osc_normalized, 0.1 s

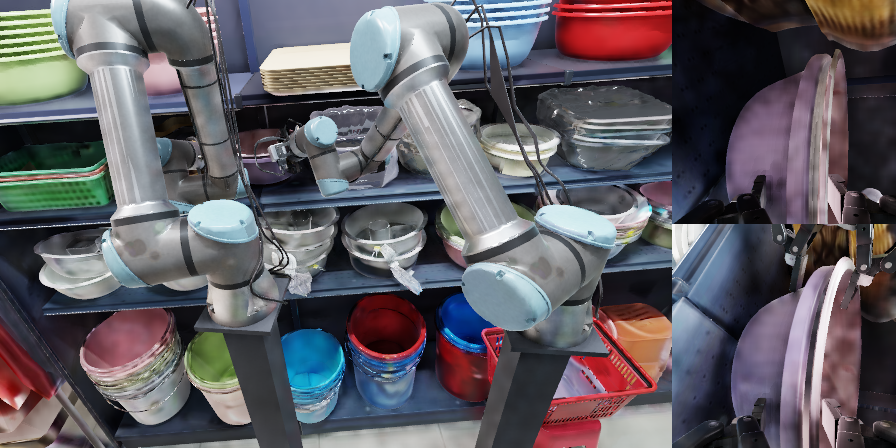R 512 338 127, 67 58 -47, 36 31 88, 50. L 487 468 128, 86 -30 -41, 38 -13 91, 54. Camera -559 -4 559, 83 14 -53, 13 -99 -6

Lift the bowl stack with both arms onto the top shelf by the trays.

[-0.057, -0.006, 0.019, 0.000, 0.000, -0.012, 0.73, -0.051, -0.005, 0.019, 0.000, 0.000, -0.012, 0.68]
